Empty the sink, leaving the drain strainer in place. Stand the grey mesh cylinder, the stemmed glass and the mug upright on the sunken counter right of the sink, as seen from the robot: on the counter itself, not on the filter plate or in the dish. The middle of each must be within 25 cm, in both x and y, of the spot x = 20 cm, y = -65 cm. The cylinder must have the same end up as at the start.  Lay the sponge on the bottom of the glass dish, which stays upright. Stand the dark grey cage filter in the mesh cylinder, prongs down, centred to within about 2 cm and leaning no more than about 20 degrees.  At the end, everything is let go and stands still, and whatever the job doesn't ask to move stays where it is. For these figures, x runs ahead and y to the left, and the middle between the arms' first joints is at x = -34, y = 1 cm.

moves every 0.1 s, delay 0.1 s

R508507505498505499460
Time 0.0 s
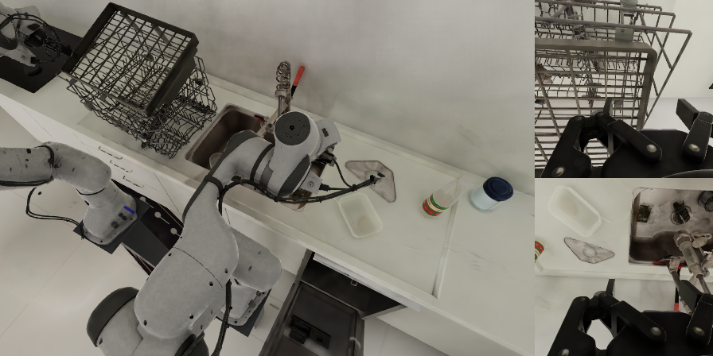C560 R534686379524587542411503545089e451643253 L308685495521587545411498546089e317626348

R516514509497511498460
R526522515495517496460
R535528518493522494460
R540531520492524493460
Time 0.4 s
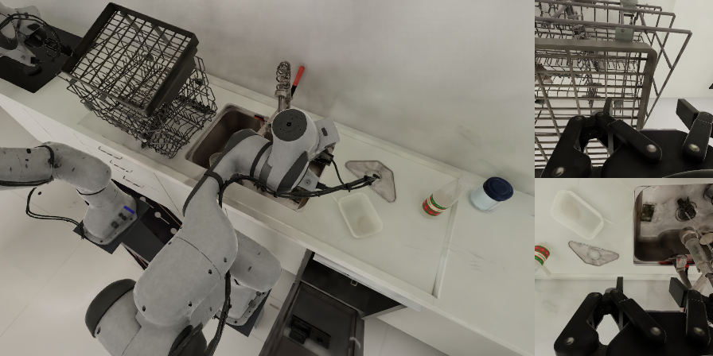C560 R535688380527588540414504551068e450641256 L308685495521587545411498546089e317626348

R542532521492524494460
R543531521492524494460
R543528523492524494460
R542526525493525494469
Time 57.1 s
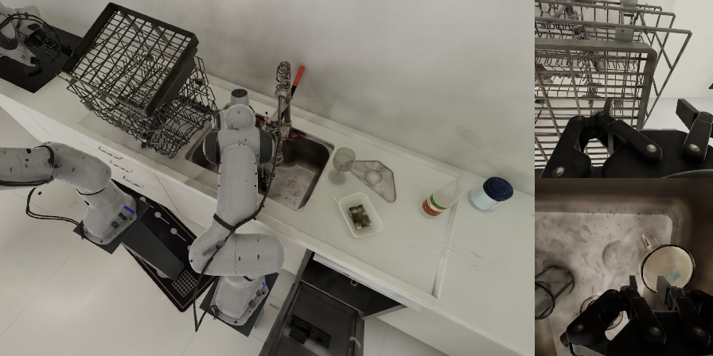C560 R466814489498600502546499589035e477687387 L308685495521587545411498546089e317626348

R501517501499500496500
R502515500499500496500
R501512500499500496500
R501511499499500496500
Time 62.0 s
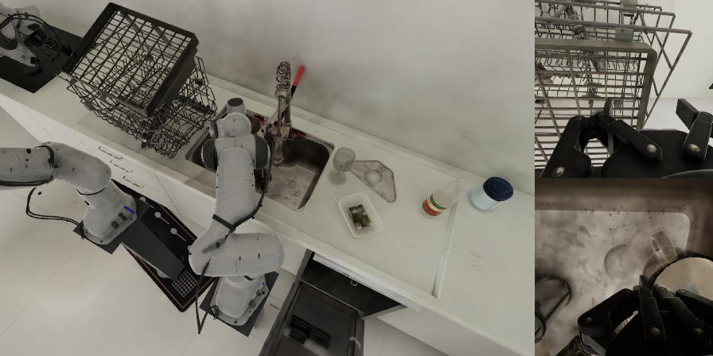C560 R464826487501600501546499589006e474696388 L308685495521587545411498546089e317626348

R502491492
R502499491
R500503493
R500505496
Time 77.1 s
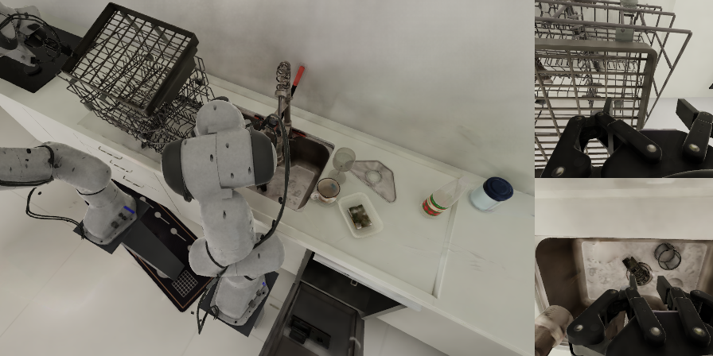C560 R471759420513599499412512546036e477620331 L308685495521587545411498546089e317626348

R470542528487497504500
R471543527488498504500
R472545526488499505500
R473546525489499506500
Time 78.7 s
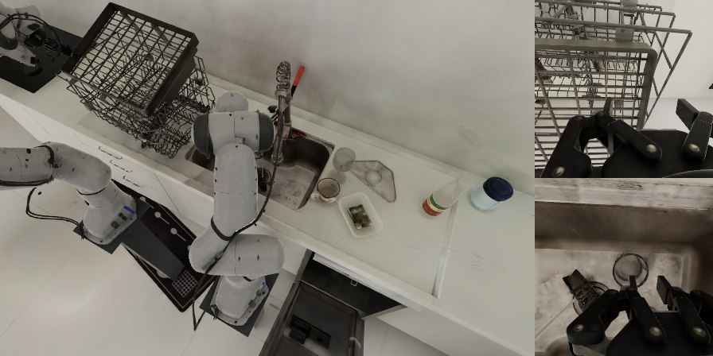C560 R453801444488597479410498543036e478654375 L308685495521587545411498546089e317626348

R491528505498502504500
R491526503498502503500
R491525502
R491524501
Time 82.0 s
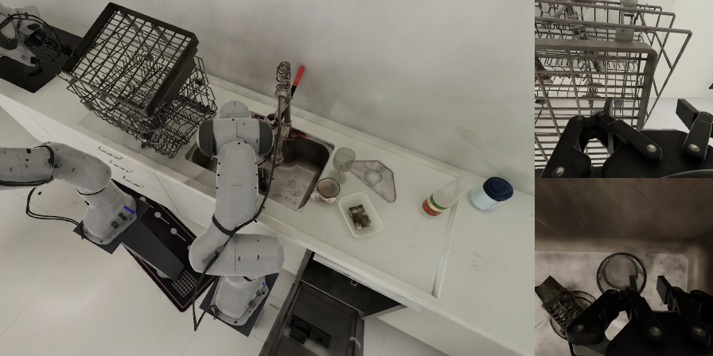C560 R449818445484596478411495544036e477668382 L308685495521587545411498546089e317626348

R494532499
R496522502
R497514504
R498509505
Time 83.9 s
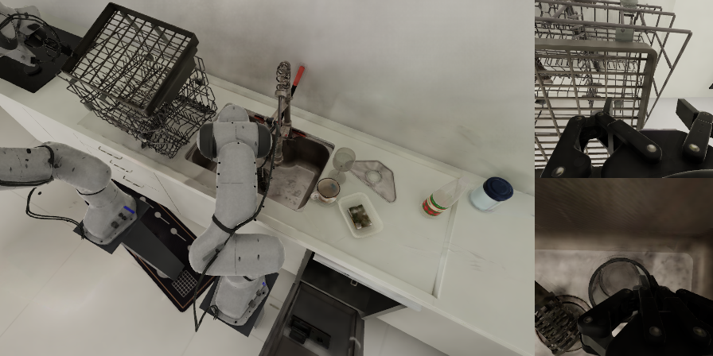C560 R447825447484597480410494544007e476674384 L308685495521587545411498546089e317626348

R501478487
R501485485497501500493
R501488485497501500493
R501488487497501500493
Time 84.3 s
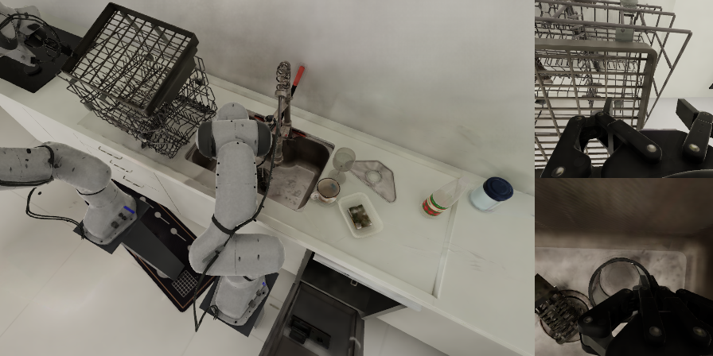C560 R447821447484597480410494544007e476670383 L308685495521587545411498546089e317626348

R501488490
R501489493
R500493496
R500497498
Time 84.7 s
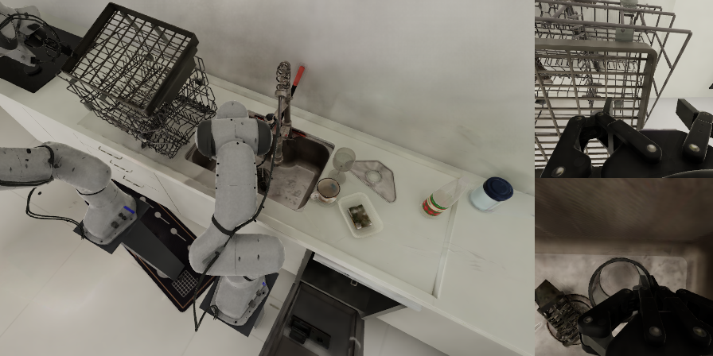C560 R447818444484596478411495544007e476668382 L308685495521587545411498546089e317626348

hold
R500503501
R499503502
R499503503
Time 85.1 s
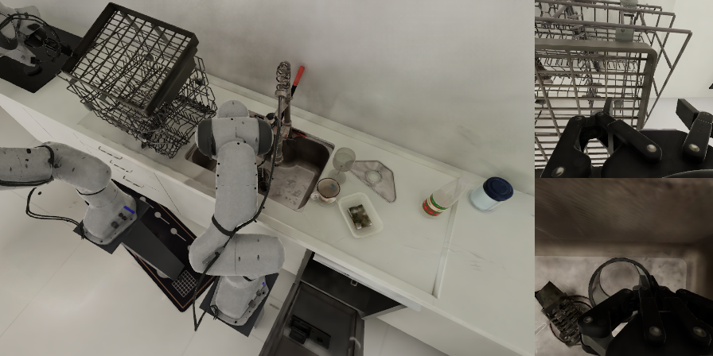C560 R447817444484596478411495545007e477666381 L308685495521587545411498546089e317626348

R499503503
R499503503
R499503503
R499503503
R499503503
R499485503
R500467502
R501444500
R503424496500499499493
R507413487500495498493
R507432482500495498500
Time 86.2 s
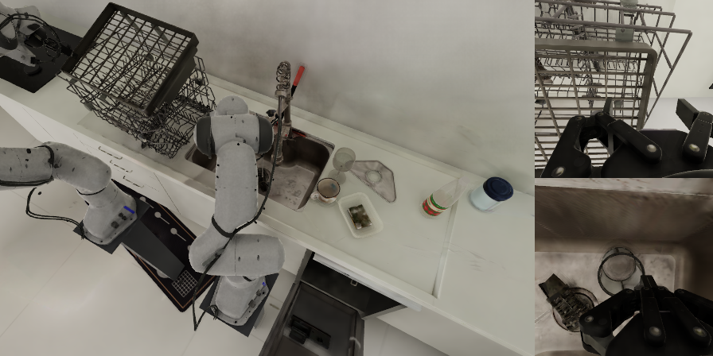C560 R447805447483596478410494544002e477660378 L308685495521587545411498546089e317626348

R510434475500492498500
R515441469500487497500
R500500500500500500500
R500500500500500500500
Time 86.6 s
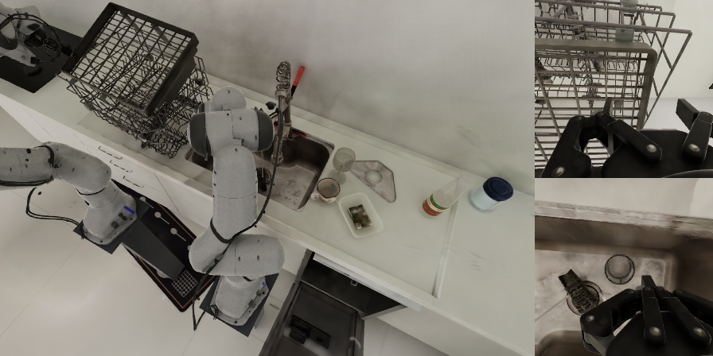C560 R447788444485596478408495539000e477648371 L308685495521587545411498546089e317626348

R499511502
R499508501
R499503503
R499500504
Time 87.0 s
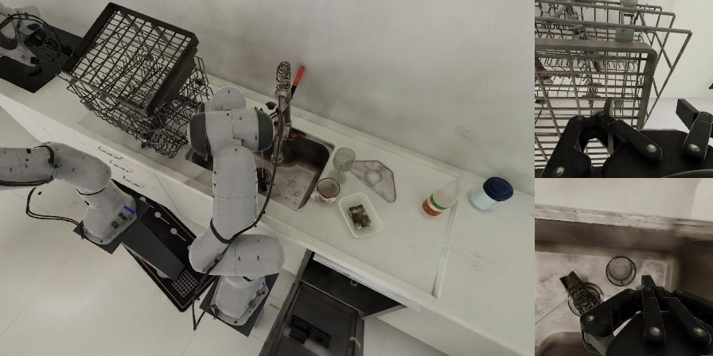C560 R447788443485596477408496539000e477648371 L308685495521587545411498546089e317626348

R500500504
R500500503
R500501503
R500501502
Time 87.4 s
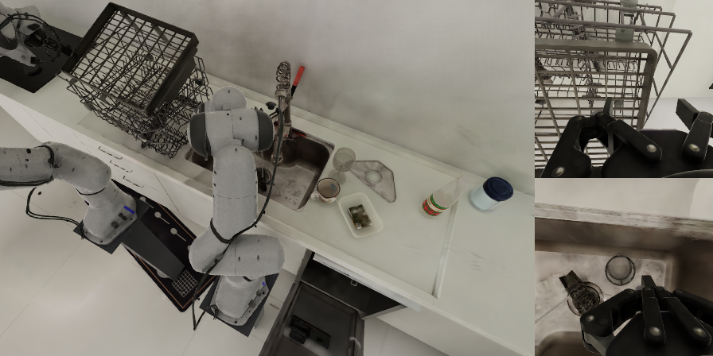C560 R447788444485596477408495539000e477648371 L308685495521587545411498546089e317626348

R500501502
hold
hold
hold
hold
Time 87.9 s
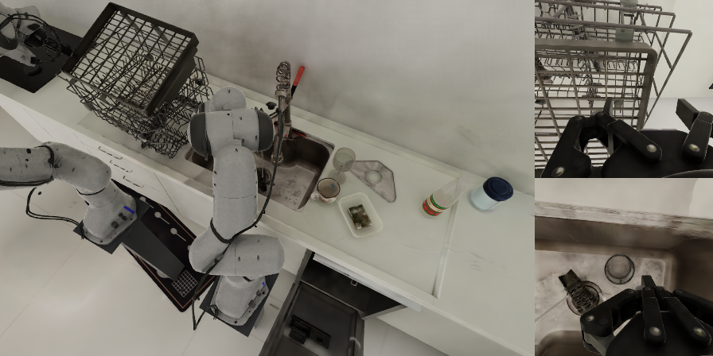C560 R447788444485596478408495540000e477648371 L308685495521587545411498546089e317626348

hold
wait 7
R500513500499500500535
R500526500499501500535
R500539501498502501532
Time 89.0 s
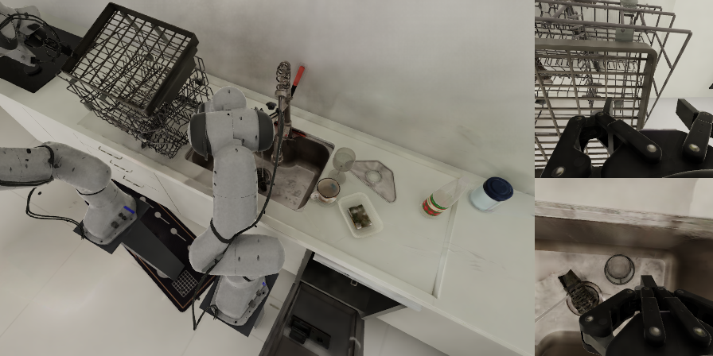C560 R447789444485596478408495540003e477648371 L308685495521587545411498546089e317626348

R501546501498502501524
R501549503498502501515
R501549504498502501506
R501548505
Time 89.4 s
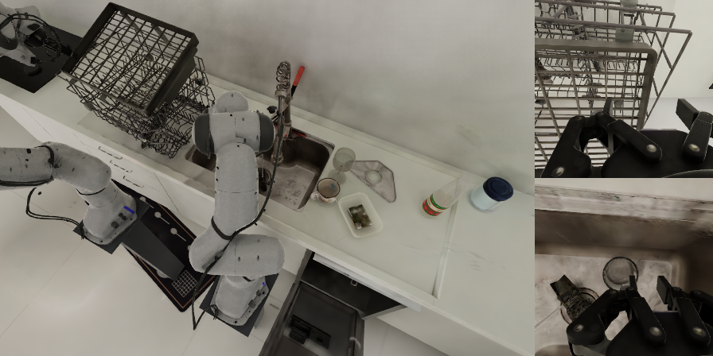C560 R447802443483596476409495542036e478656376 L308685495521587545411498546089e317626348

R501547505498502501500
R501546504
R501545504
R499541502
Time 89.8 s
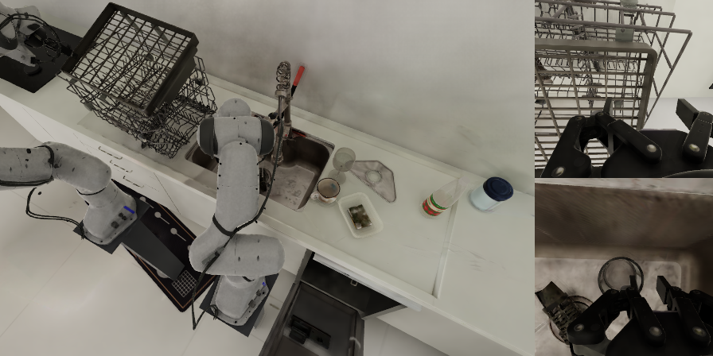C560 R447813443482595474410495543035e478665381 L308685495521587545411498546089e317626348

R498537499500500500500
R498529499
R497523499
R498514500
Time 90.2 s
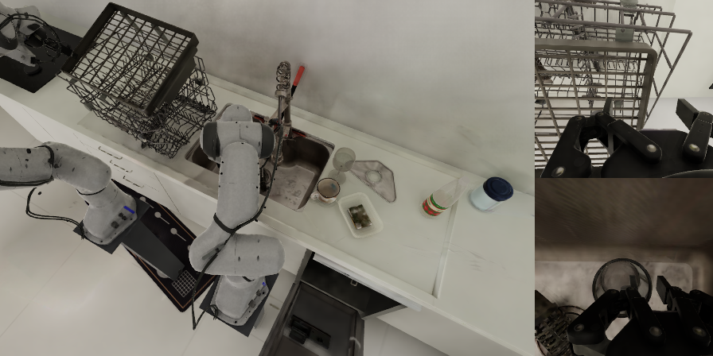C560 R446825442480595474411494545035e478674384 L308685495521587545411498546089e317626348

R498507501
R499503502
R500501502
R500501501500499499466
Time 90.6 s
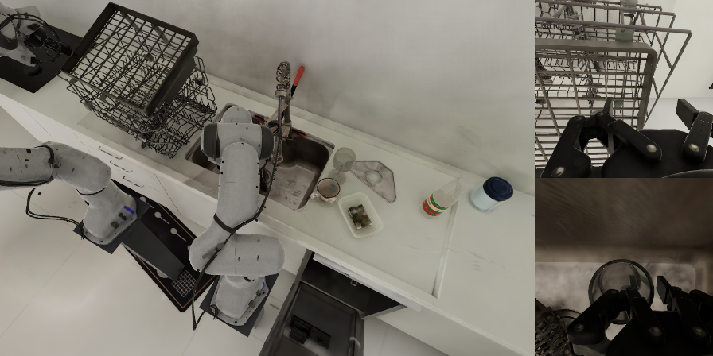C560 R445828442480595474411494545035e478676385 L308685495521587545411498546089e317626348

R501501500500499499466
R502502500500499498468
R502502499499499499477
R501501499499500499487
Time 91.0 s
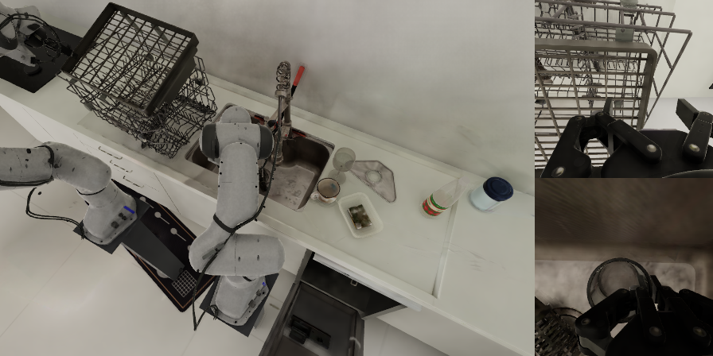C560 R445828442481595474411494544014e477676385 L308685495521587545411498546089e317626348

R500501499499500500493
R501501499499501500493
R501501499499501500494
R501493500
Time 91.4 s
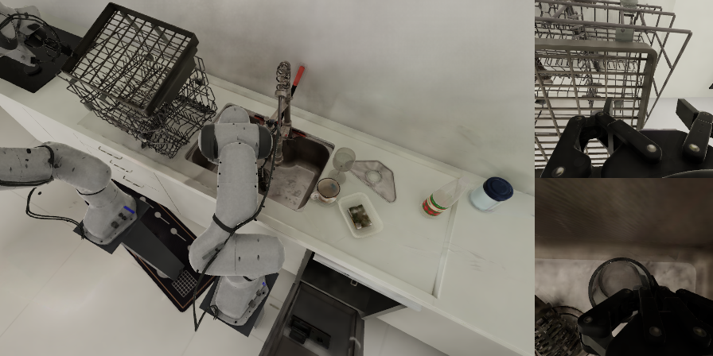C560 R445828443482595475410495544007e476676385 L308685495521587545411498546089e317626348

R502484502
R503472504
R503461506
R503463504
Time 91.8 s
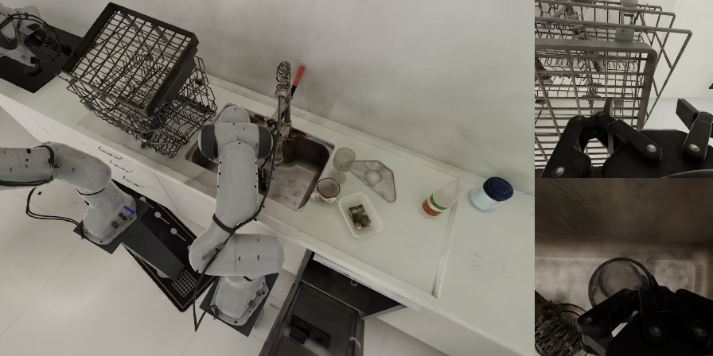C560 R446826444482595475410495544007e476676385 L308685495521587545411498546089e317626348

R502470500
R502480496
R502488492
R502491491
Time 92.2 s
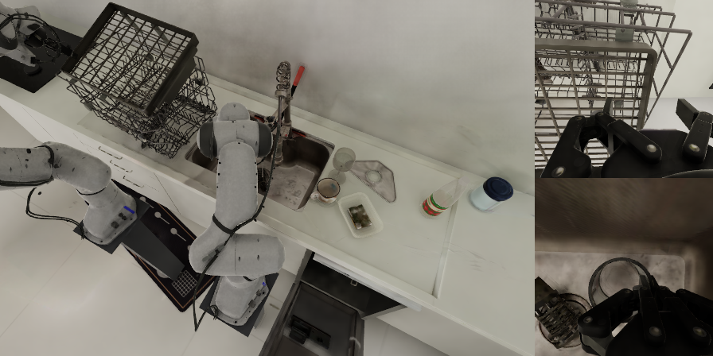C560 R446820447482595475410495544007e476672384 L308685495521587545411498546089e317626348

R502491491
R501491493
R501491495
R500493497
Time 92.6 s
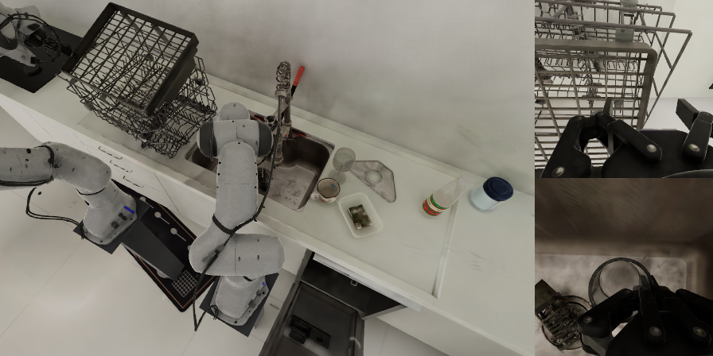C560 R447820445482595474410495544007e477671383 L308685495521587545411498546089e317626348

R499496498
R498499499
R498501500
R498502501
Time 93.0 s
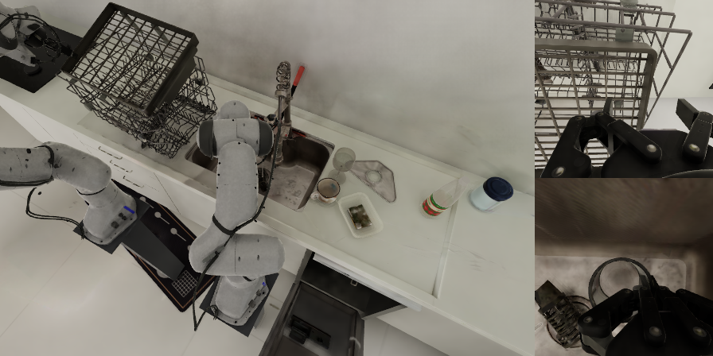C560 R447818444483595474410496544007e477669383 L308685495521587545411498546089e317626348

R498502502
R499502502
R499502502
R500502502
R500502502
R500502502
R500502502
R500484502
R500466501
R501443500500499500494
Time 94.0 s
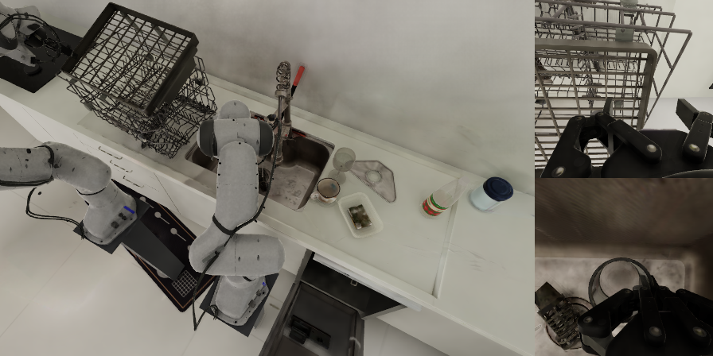C560 R446817444482595474411495545007e477668382 L308685495521587545411498546089e317626348

R503424495500498499494
R508414486500493498494
R512411477500489497494
R511435476500490498494
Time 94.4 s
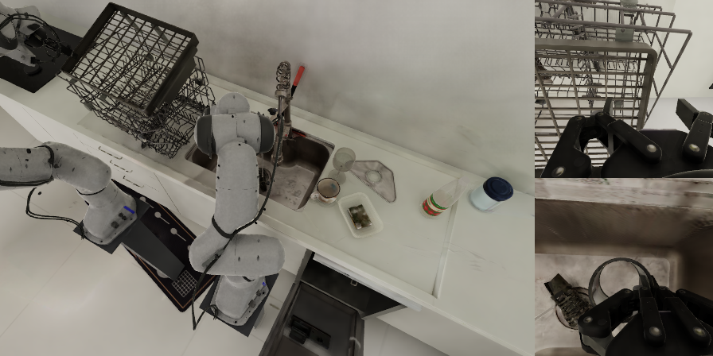C560 R446799446482595474410495542007e478658377 L308685495521587545411498546089e317626348

R516445471501486497494
R519452468502482496494
R525449459502481496494
R528442453502481496494
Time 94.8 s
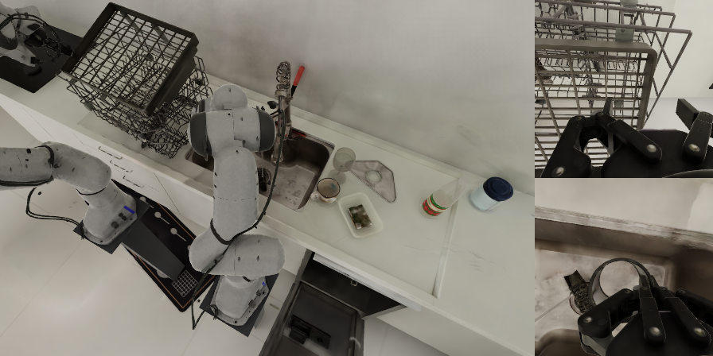C560 R449782441486595473405496532007e478644367 L308685495521587545411498546089e317626348

R532437445502484496494
R527452456502488497494
R528452452502490497494
R529454448502492497494
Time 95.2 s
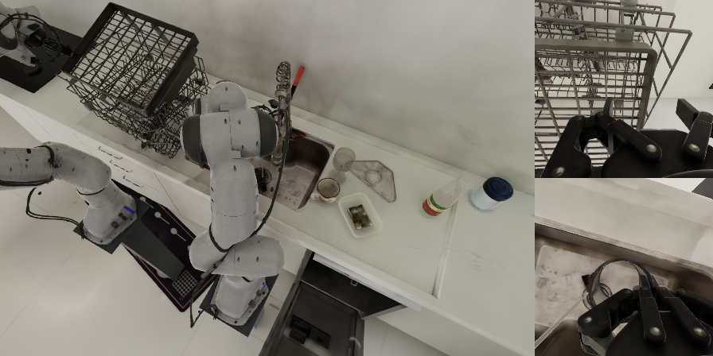C560 R454768432491596472402497521007e479633356 L308685495521587545411498546089e317626348

R531450441502493497494
R532447438502494498494
R532446437502495499494
R530449439502497500494
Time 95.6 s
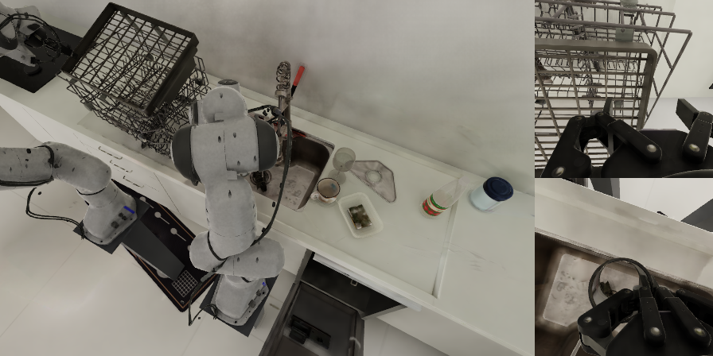C560 R463754416495596472401499515007e479623337 L308685495521587545411498546089e317626348

R529453441502498500494
R527460447502498501494
R525465453502498501494
R525469458503498502494
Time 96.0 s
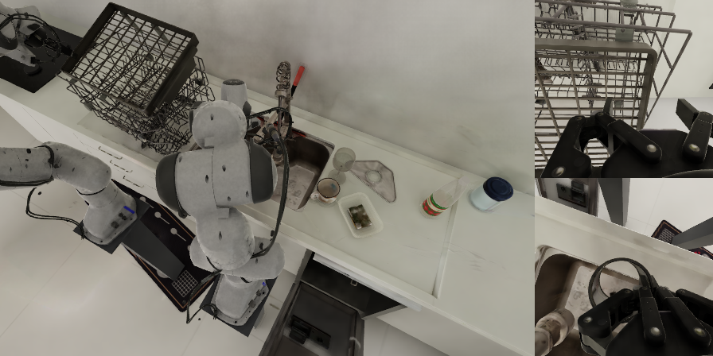C560 R472741401497596471401501514007e477617317 L308685495521587545411498546089e317626348

R525472461502499502494
R527475463502499502494
R529476464502499502494
R533479466502498502494
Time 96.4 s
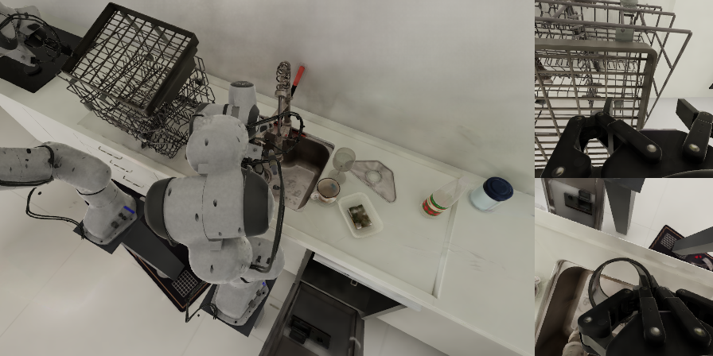C560 R479734391496596471401500514007e476616303 L308685495521587545411498546089e317626348

R536480467502498502494
R540484470502497501494
R543486472501497500494
R545491475501497500494
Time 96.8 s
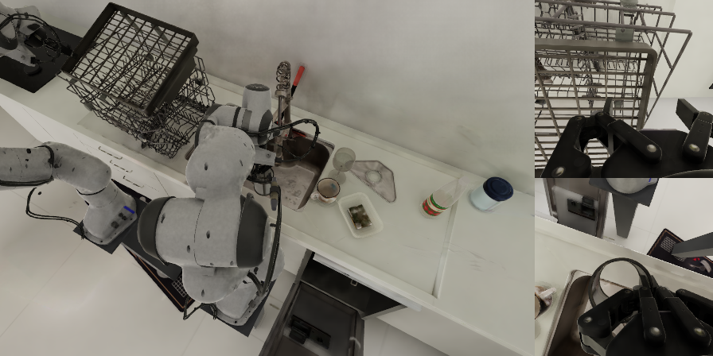C560 R489729382494596472401498515007e475618293 L308685495521587545411498546089e317626348

R547494477501497501494
R548498480500497501494
R549501483500497501494
R549503485500497501494
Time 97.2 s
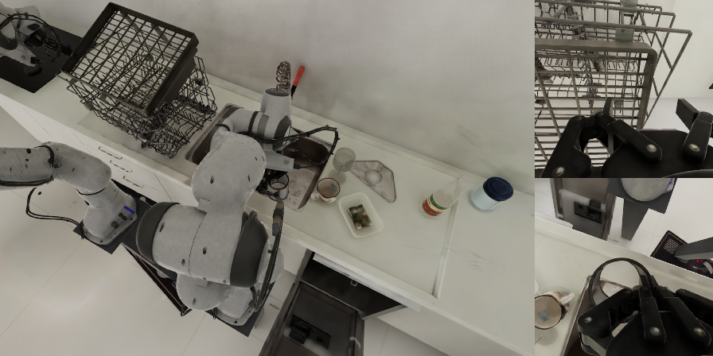C560 R500728377493596472401497515007e475618289 L308685495521587545411498546089e317626348

R549506487499497501494
R549509489499497500494
R550512491499496500494
R551515495500496500494
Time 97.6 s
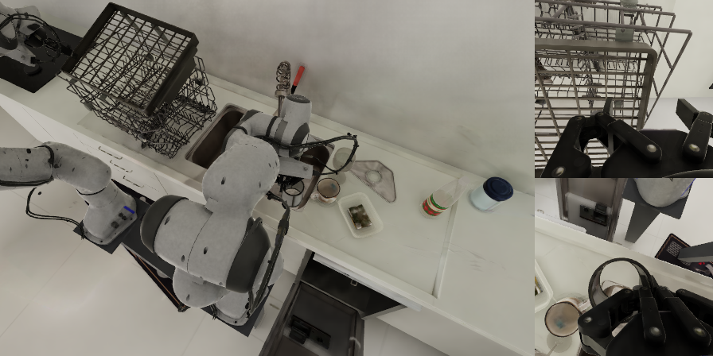C560 R513729371491595471401495515007e476618289 L308685495521587545411498546089e317626348

R552517497500496500494
R552520498500497500494
R552523499500497500494
R549528500500497499494
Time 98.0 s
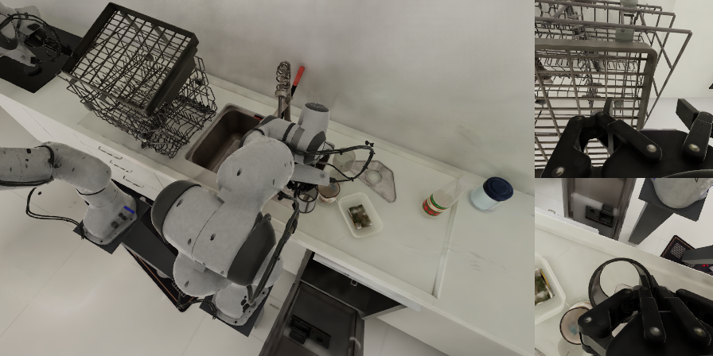C560 R526734368490595470401494515007e479617295 L308685495521587545411498546089e317626348

R547532501500497499494
R543536502499497499494
R541538502499496499494
R537542502499496499494
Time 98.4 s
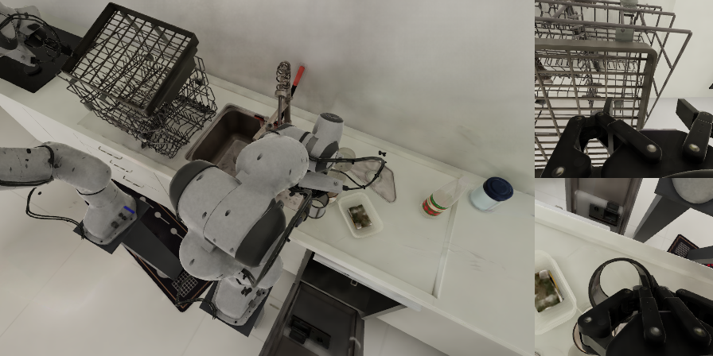C560 R537743366489595470401493515007e484616303 L308685495521587545411498546089e317626348

R534544502500496498494
R527544503500497498494
R521541503500497498494
R517534503500496498494
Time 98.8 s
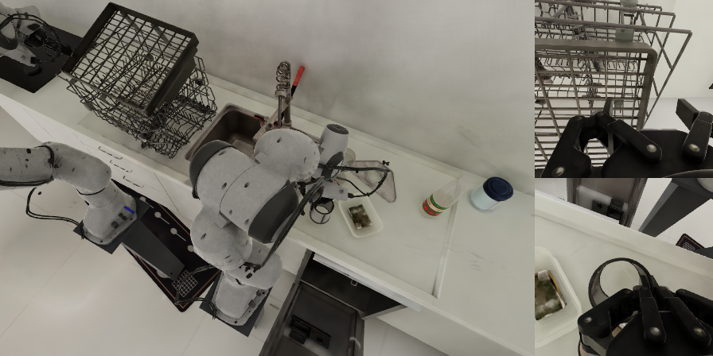C560 R543755366489595470401493515007e490617314 L308685495521587545411498546089e317626348

R514529504500496499494
R512524504501497499494
R511519504501497499494
R511513505502497499494
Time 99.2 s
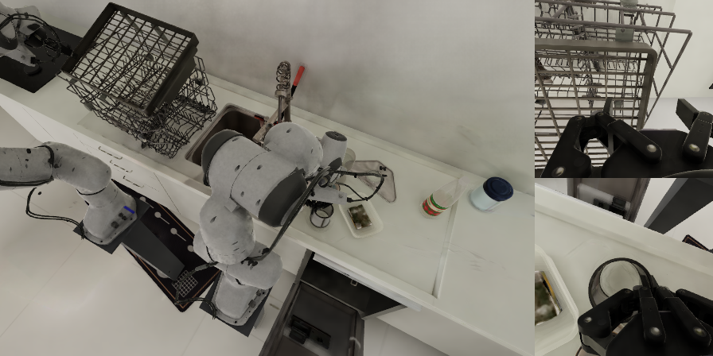C560 R544763365489594468401494514007e494619321 L308685495521587545411498546089e317626348

R510511505502498499494
R510510505502498499494
R510511505502498499494
R509512505502498499494
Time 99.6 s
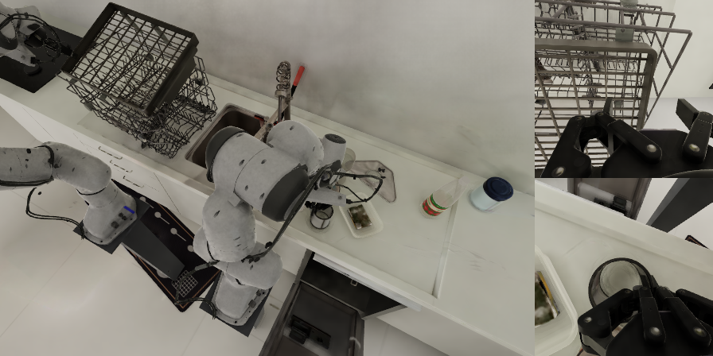C560 R544766365490594468401494514007e495619324 L308685495521587545411498546089e317626348

R509513505502498499494
R509510505502498499494
R508507505502498499494
R508505505502498499494
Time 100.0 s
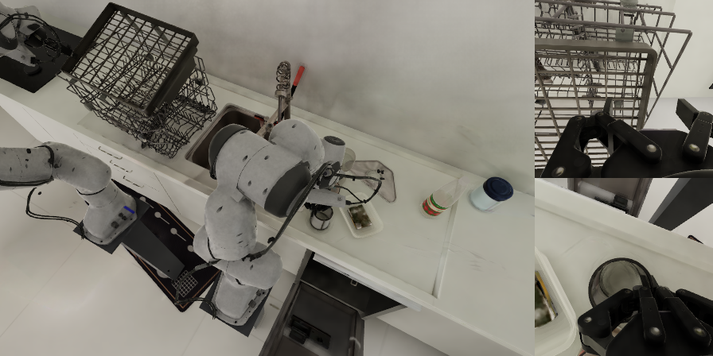C560 R544769365490594468401494513007e496620326 L308685495521587545411498546089e317626348

R508503505503498499494
R508502505503498499494
R508502505502498500494
R506502503
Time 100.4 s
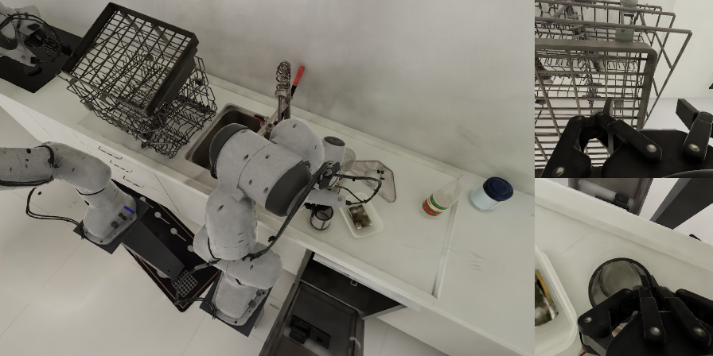C560 R545770366491594468401495513007e497621327 L308685495521587545411498546089e317626348

R504502503
R503501503
R501501502
R500500502
